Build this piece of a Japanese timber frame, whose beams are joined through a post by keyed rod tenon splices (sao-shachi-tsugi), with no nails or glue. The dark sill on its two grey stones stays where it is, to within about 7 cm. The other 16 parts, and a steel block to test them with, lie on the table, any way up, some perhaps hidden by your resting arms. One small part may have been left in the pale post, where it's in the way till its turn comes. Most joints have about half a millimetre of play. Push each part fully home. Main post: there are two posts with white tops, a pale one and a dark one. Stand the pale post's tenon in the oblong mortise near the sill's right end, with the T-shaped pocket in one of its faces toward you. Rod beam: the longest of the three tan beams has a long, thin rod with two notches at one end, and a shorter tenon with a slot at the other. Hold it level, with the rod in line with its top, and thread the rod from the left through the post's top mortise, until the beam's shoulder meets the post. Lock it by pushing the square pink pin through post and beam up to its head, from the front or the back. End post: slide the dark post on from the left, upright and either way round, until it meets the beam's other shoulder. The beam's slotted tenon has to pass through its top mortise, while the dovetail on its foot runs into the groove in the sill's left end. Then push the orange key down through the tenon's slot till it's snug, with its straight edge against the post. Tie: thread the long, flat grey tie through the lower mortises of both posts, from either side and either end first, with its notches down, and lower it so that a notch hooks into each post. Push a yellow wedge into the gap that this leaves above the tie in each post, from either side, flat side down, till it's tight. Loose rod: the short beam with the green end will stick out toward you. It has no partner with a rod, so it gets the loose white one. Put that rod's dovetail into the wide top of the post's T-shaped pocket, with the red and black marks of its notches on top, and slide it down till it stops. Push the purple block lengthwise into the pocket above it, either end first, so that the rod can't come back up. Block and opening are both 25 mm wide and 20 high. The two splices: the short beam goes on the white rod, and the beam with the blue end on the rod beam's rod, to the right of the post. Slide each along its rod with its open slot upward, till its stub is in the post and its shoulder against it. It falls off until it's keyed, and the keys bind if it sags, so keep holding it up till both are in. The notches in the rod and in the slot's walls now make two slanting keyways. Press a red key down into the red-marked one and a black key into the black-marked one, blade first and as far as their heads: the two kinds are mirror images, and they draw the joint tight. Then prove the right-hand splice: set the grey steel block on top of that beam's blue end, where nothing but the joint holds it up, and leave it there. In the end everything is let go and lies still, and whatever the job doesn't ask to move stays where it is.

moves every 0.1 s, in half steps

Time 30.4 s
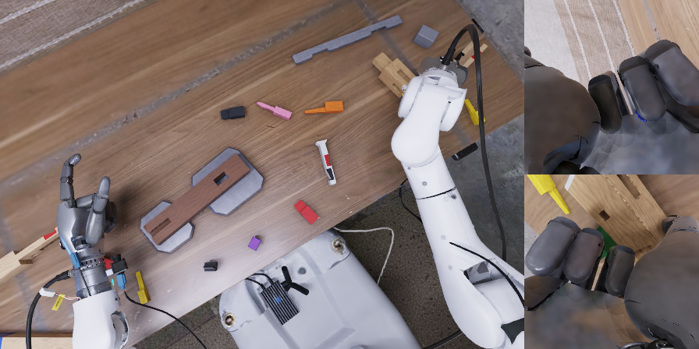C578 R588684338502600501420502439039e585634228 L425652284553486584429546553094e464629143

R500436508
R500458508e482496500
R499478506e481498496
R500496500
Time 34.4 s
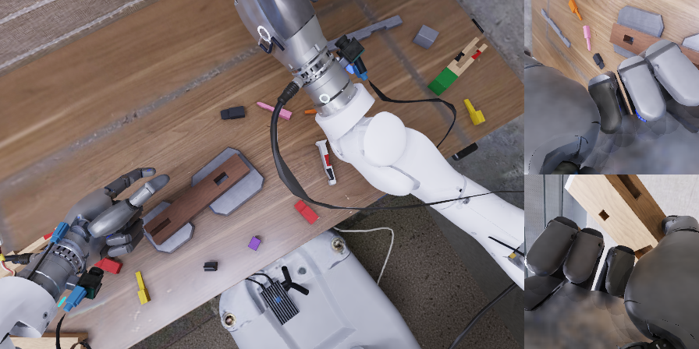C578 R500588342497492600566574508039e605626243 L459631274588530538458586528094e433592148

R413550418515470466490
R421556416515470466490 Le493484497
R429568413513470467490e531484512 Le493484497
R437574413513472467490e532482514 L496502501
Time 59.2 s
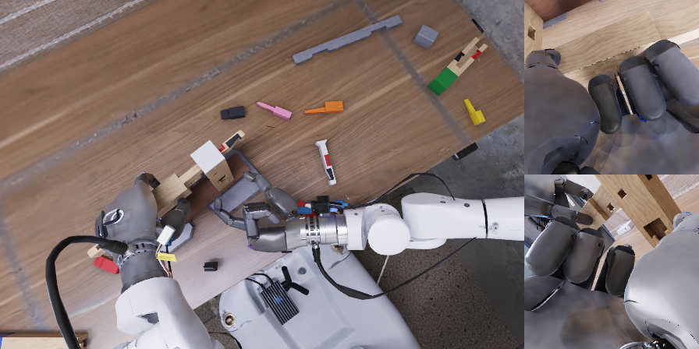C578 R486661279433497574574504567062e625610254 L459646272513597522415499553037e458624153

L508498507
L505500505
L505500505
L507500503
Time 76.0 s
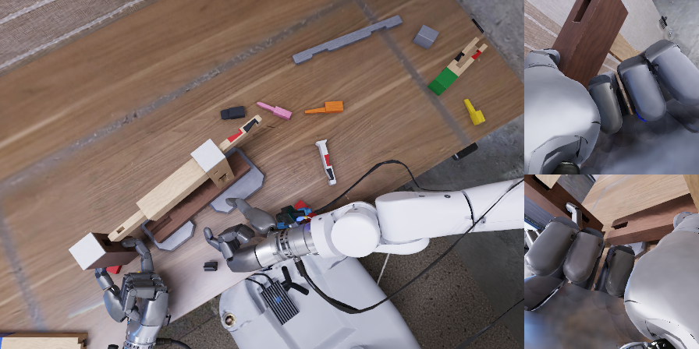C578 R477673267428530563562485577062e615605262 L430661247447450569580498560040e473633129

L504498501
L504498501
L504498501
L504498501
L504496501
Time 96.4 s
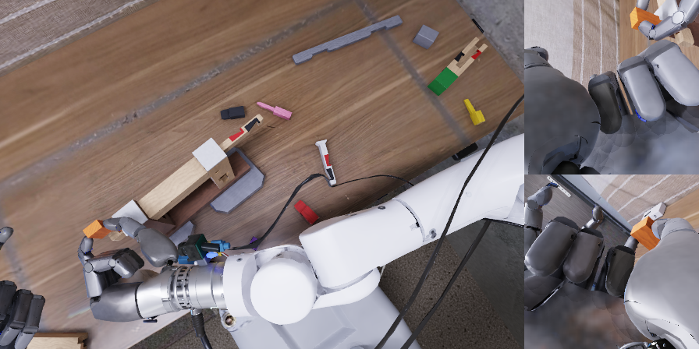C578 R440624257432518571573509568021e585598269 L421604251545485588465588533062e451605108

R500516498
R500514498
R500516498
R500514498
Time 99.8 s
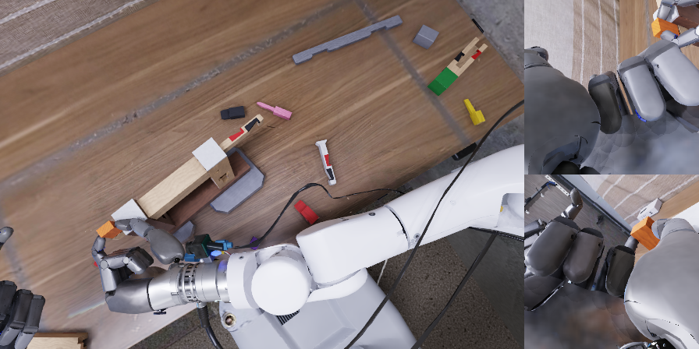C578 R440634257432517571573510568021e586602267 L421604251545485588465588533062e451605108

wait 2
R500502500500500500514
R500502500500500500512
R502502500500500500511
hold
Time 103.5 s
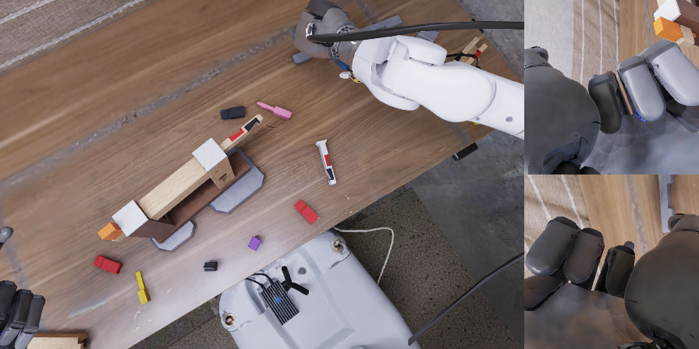C578 R533657354526587541565516426051e621595265 L421604251545485588465588533062e451605108

R595562554476536513500
R591568544476534513500
R589570543476536513500
R564560532482528510500
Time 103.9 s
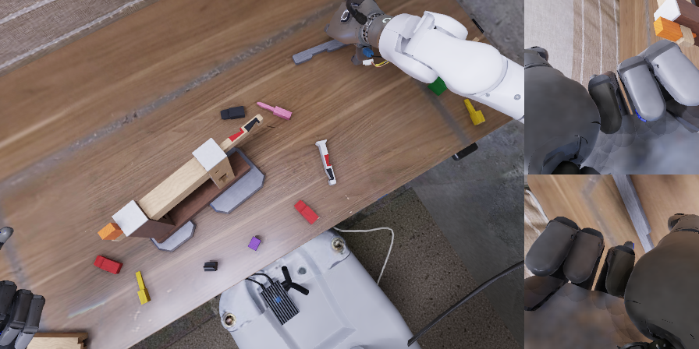C578 R550672361525595519545506411051e621596265 L421604251545485588465588533062e451605108

R540548524489518508500
R518532517493510508500
R513522512495508503500
R504506507
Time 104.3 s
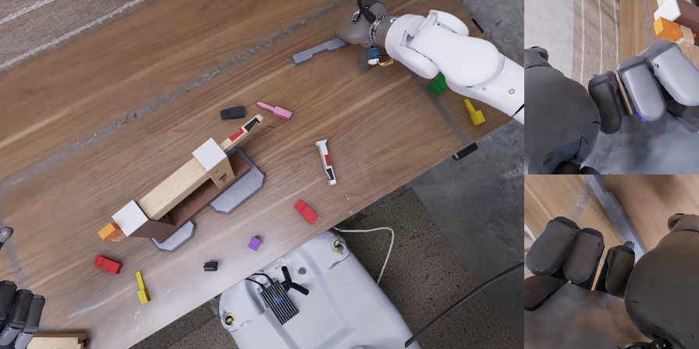C578 R555680363524596512538502408051e619598265 L421604251545485588465588533062e451605108

R495494507
R495492505
R493492506
R493492504
R493492504
R495494503
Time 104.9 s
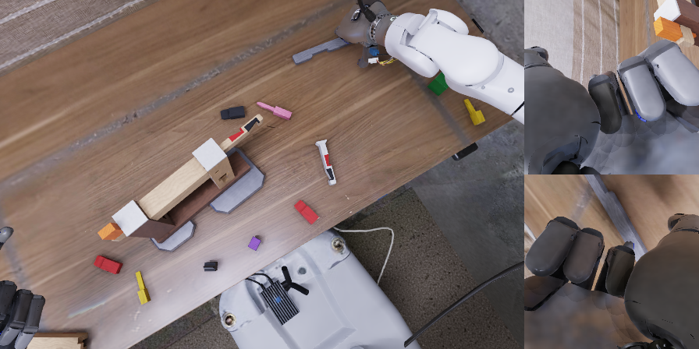C578 R555680364523596512538502407051e618598265 L421604251545485588465588533062e451605108

R496496503
R498496500
hold
hold
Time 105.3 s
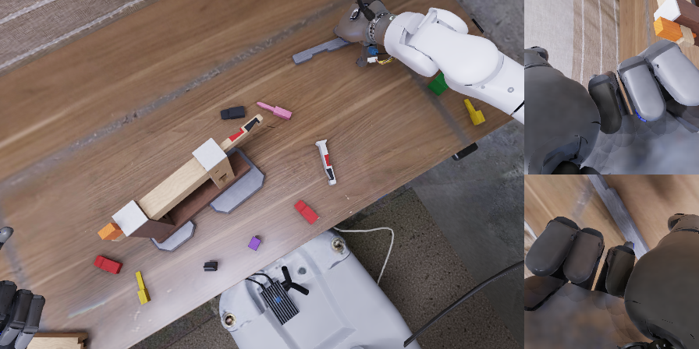C578 R554679364523597512538503408051e617598266 L421604251545485588465588533062e451605108

hold
hold
R498508529
R492512559502502502500
R494512559
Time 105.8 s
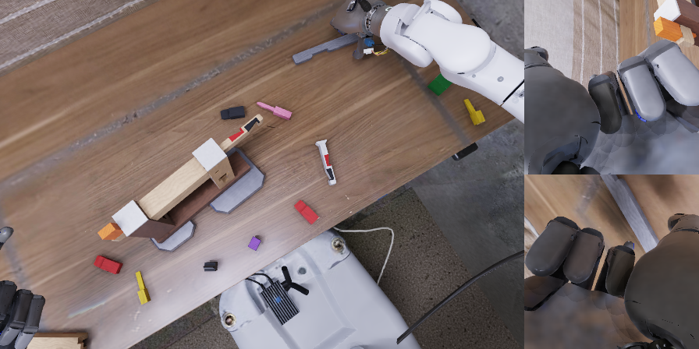C578 R553680369522597513538504407051e613597267 L421604251545485588465588533062e451605108

R504528550
R511542551
R515550532498504498489
R521546514497504496489
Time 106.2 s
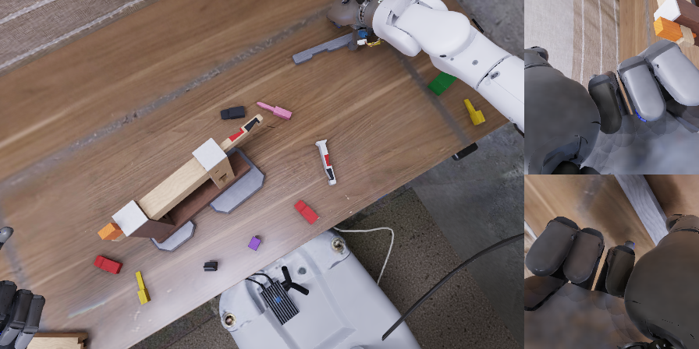C578 R553687379521597513537505407044e597595271 L421604251545485588465588533062e451605108

R519534504499502496488
R512520499500500498494
R506510499500500500488
R502508498500500498490
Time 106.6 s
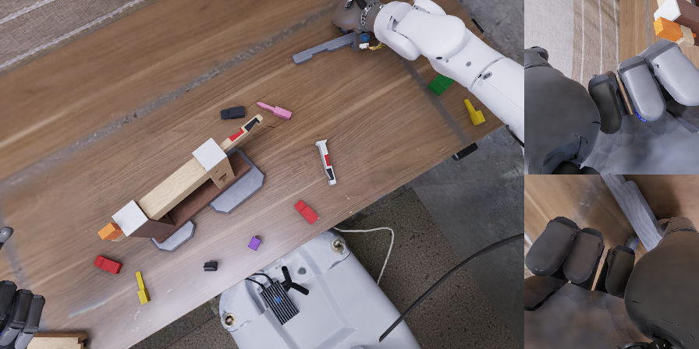C578 R555691379522597513536504407026e593594272 L421604251545485588465588533062e451605108

R500508498500500498485
R500508498500498500489
R502506500500498500480
R502506498500500498481
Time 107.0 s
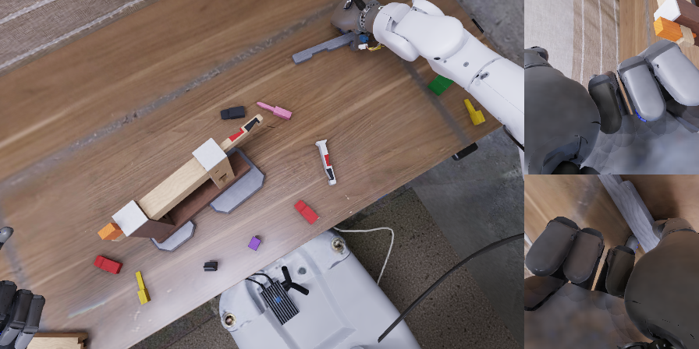C578 R554691379522597513536504407022e592594272 L421604251545485588465588533062e451605108

R502506498500500498481
R502504498
R502504498
R501482496
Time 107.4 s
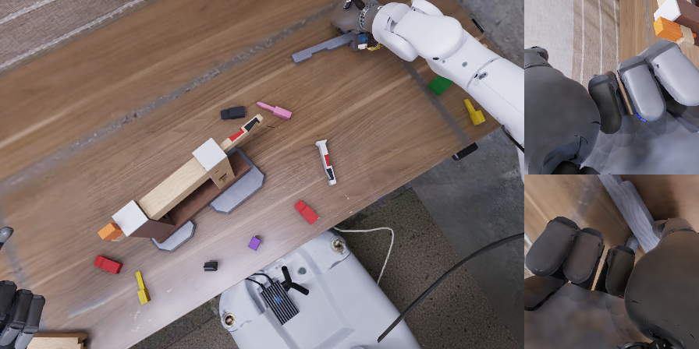C578 R554691379523597513536504407022e592594272 L421604251545485588465588533062e451605108

R502458498
R498442502
R489436504
R488460502
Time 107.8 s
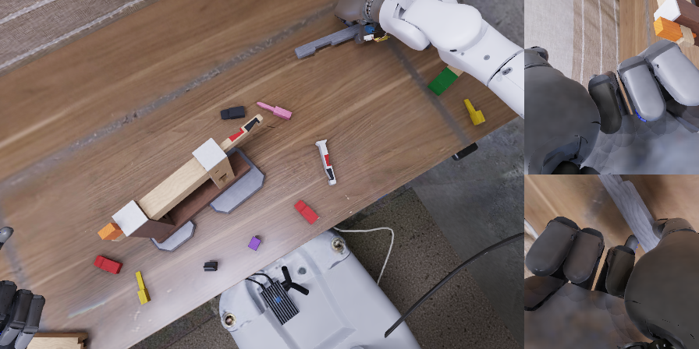C578 R555682379523596513536503407022e601594272 L421604251545485588465588533062e451605108

R493482504
hold
hold
hold
R481468475507498503490 L503496504508510509461
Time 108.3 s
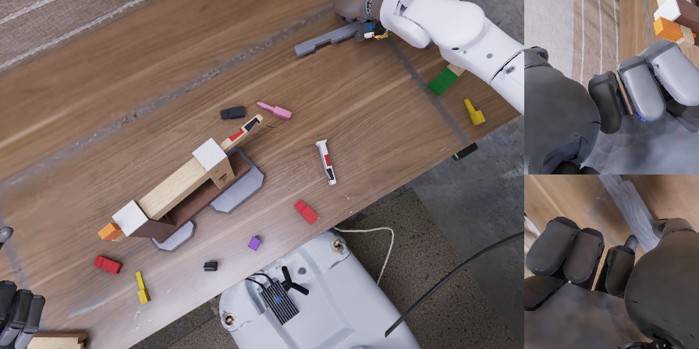C578 R555680378523596513536504407022e604594271 L422603251546484587464587534051e451605108

R459440451514496507490 L506492507516518519461
R435424432519492510490 L506496507517522521486
R425422424519490510490 L510500508517524521500
R426422421519490510490 L510500508513524524500
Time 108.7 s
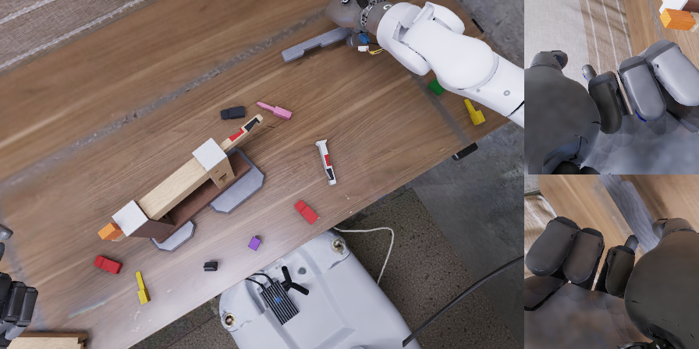C578 R546668368518595524538515409022e618598266 L423601252560483578458576549023e450605108

R433422422519492510490 L508498509511524524500
R432426420518492508490 L508496509509524525500
R430428421518492508490 L506496509507524525500
R432428420519492510490 L506494511506526527500
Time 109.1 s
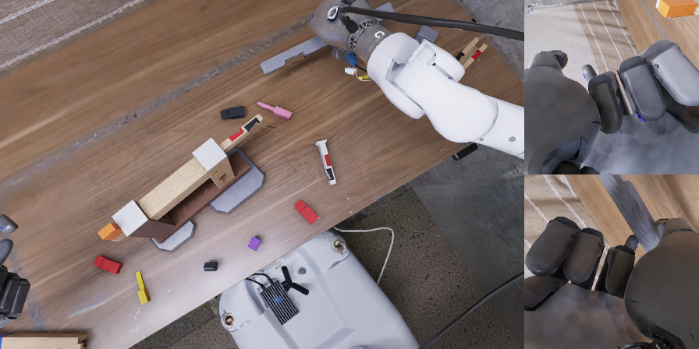C578 R532650352511592539541532414022e624600261 L425600254577491563455563564023e446600112

R434432418519494510490 L504492511504526528500
R433436414519492510490 L504490511500524529500
R429440413519492510490 L504490511498524531500
R429442413519492510490 L504488511496524531500
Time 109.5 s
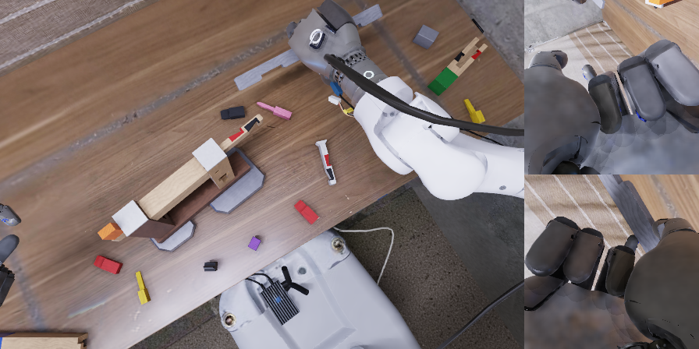C578 R520636337504585553541547422022e623605259 L427599255587509548455554572023e440594119

R428446411517492511490 L504488511496524529500
R430448410516492509490 L504486511494524530500e475478548
R428448411516492509490 L505484513490522531500
R428450411519490510490 L505478515488520529500
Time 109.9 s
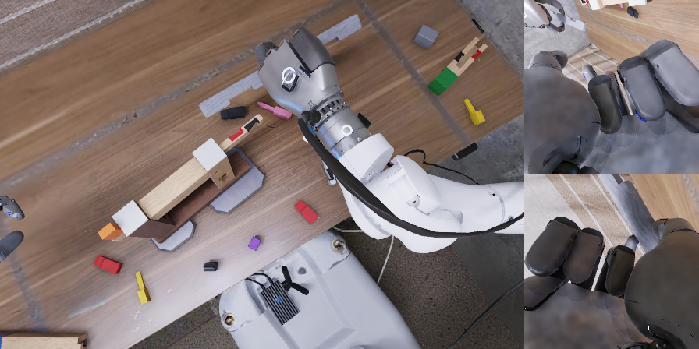C578 R507624320496576564541560432022e615612256 L428598257590531531457549576023e435589128

R428452411519492510490 L507478513488520529500
R430458410518492508490e441556463 L507480513486518530500
R428458409518490508490e439558453 L509480514481516528500
R430462410516492509490 L511478514479514527500
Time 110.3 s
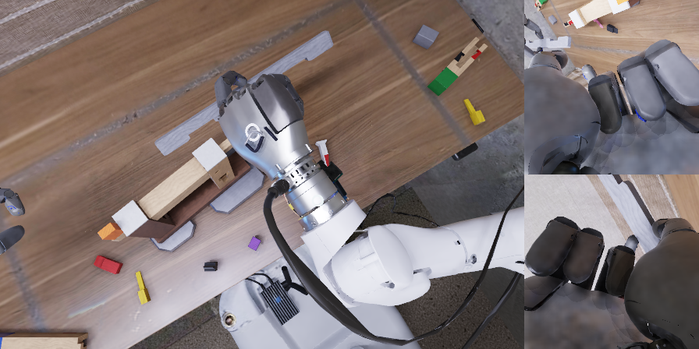C578 R493613303487565575540572444022e604622249 L429597258584552515456551574023e431582137

R431462412519494510490 L513476516479514527500
R428468411520492508490 L513478514483512524500
R426474409518492507490e437542435 L513480514486510519500
R435480422516492507490e447538433 L508488509490506512500
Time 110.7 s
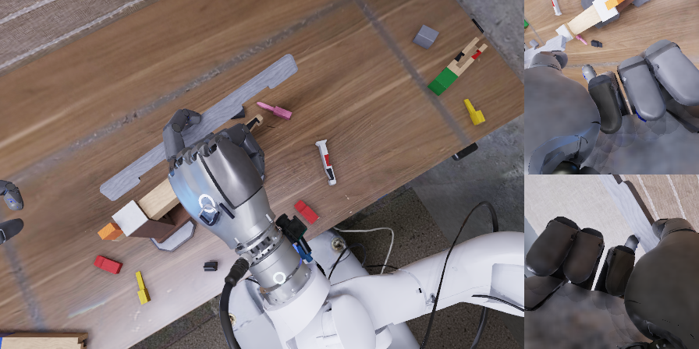C578 R479604286479552583536583457022e592629240 L431594260575566502453552571023e429576146

R448490435513494505490 L508492507493502506500
R467496458511498502490 L503498504e496474503
R472496465507496503490 L505498503498502502500e495472497
R484498483e491510477
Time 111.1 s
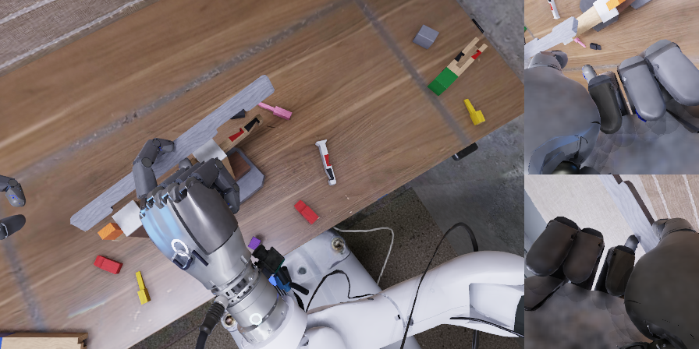C578 R472602278476546586535586464022e586632234 L431594260574567499452553570023e428572147

R492502493e496508480
hold
hold
hold
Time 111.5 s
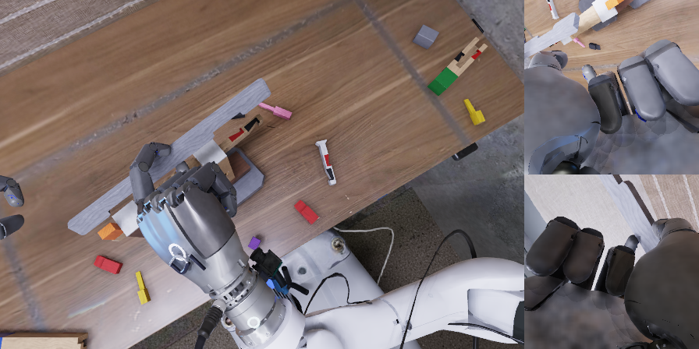C578 R472603278476546585535586463022e586633232 L431593260574568499452553570023e428572147

hold
hold
hold
hold
L520522498
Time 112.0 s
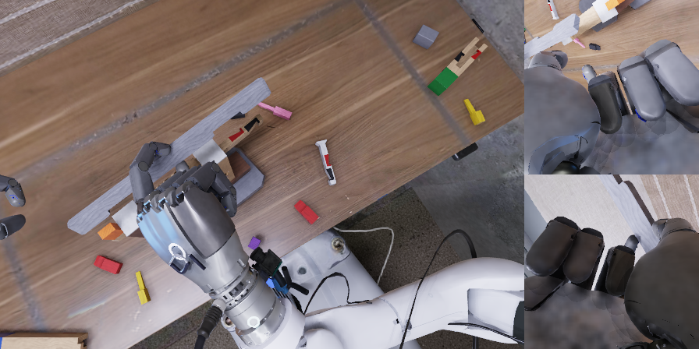C578 R472603278476546586535586464022e586633232 L432594260574568499452553570023e428571147

L538540498498500500500
L538544494
L532536495
L526530497
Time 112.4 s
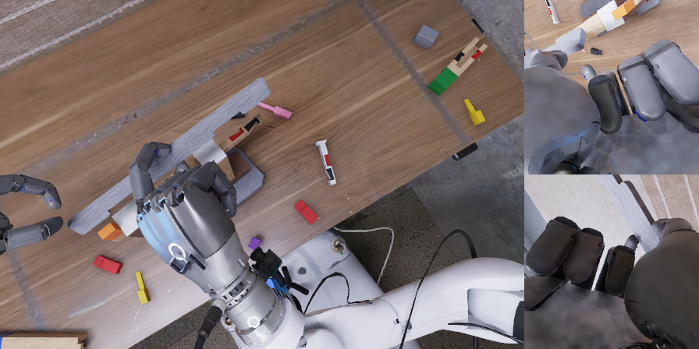C578 R472603278476546586535586464022e586633232 L439601260573568499452553570023e428574144

L525528495
L520522496
L516518497
L512514498
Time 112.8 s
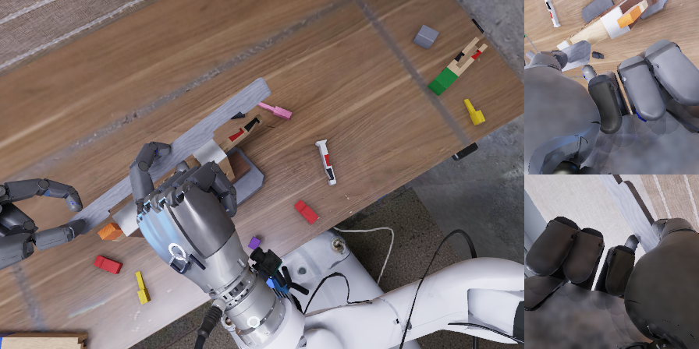C578 R472603278476546586535586464022e586633232 L443605260574568499452553570023e429575142

L510512498
L510512500
L512512499
L512512498
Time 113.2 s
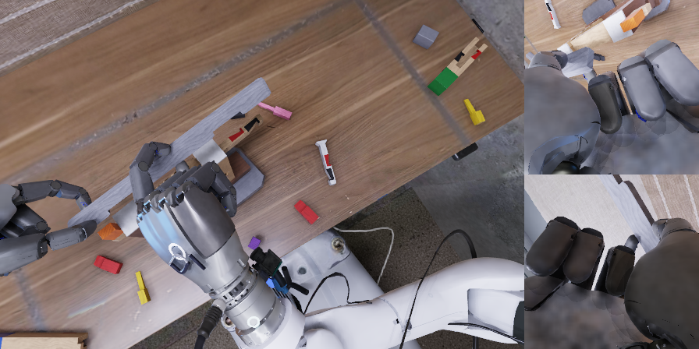C578 R472603278476546586535586464022e586633232 L445607260574568499452553570023e429576142

L506506499
hold
L500500500500500500475
L500500500500500500475
